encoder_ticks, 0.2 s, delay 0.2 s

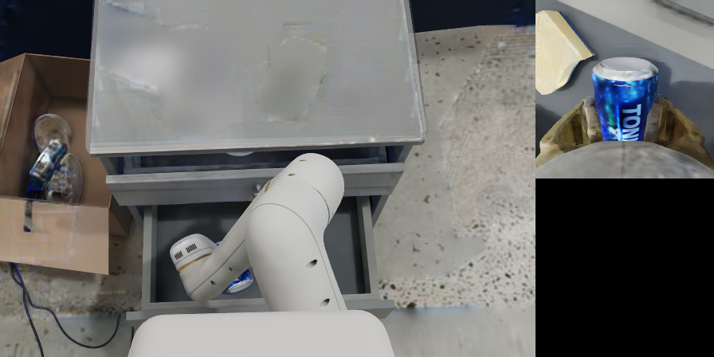R joints 21 45 45 118 -67 56 -87, 460 33 -427, 21 -22 -95, -29 92 -28, 64. Camera 64 -11 1083, 37 -4 -93, -10 -100 0
2288,2561,2555,3394,1284,2682,1058,64

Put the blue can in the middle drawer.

2288,2574,2553,3391,1272,2680,1065,42
